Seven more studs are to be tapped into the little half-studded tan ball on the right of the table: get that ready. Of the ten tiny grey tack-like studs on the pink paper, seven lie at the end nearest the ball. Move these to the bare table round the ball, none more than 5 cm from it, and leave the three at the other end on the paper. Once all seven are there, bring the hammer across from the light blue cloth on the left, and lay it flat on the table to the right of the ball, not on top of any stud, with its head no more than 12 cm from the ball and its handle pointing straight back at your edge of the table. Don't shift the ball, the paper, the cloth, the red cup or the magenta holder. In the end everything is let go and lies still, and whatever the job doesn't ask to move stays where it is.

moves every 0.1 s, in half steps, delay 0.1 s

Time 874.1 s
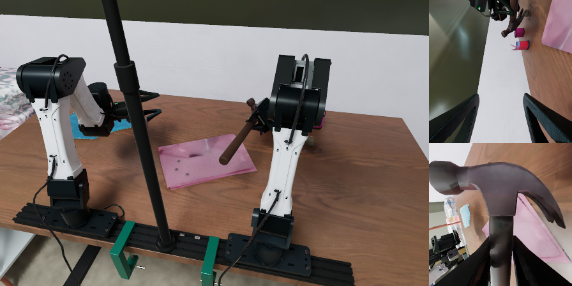C539 R535635443446569549560572466028 L454622454593500536500600501060

R675524498499478438490 L494504500496496499500
R673536490491474449490 L496502501
R672536487488472455490
R672532487491472457490
R672528487491470459490
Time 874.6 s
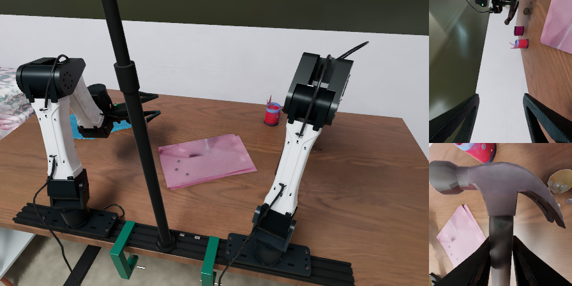C539 R571640439472588539584542466028 L453623454593501538500600499060

R671528483488470460490
R668536479486472460490
R666542478483472459490
R625564480484476471490
R589586483487482481490
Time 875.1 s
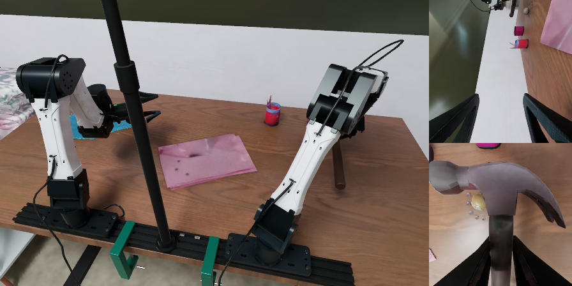C539 R607647436493595529596515475028 L453623454593501538500600498060

R542592487490486492490
R518586497495490497490
R499564496496492501490
R489552490495494505490
R489544488493494506490
